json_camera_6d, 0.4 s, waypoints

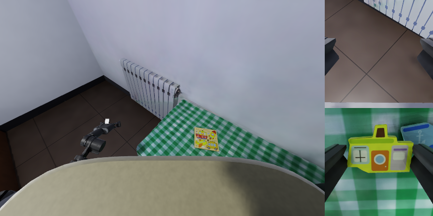R 778 481 609, 2 64 77, 68 56 -48, 63. L -396 118 907, 0 -15 99, 100 1 1, 78. Base. Camera 842, -2 -64 -77
{"right": {"position": [0.778, 0.481, 0.609], "rotation": [0.732, -0.535, 0.421, 0.681, 0.555, -0.478], "gripper": 0.063}, "left": {"position": [-0.396, 0.118, 0.907], "rotation": [0.015, -0.988, -0.152, 1.000, 0.015, 0.005], "gripper": 0.078}, "base": [0.000, 0.000, 0.000]}

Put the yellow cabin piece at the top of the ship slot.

{"right": {"position": [0.659, 0.407, 0.675], "rotation": [0.638, -0.600, 0.482, 0.769, 0.478, -0.424], "gripper": 0.056}, "left": {"position": [-0.396, 0.118, 0.907], "rotation": [0.015, -0.989, -0.150, 1.000, 0.015, 0.005], "gripper": 0.078}, "base": [0.000, 0.000, 0.000]}
